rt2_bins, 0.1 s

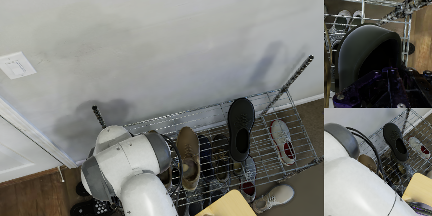R 398 -9 -227, -15 21 -97, 25 95 17, 7. Camera 132 -27 1256, 30 -19 -93, -54 -84 0

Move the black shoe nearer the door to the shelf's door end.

0 128 128 128 128 128 128 254
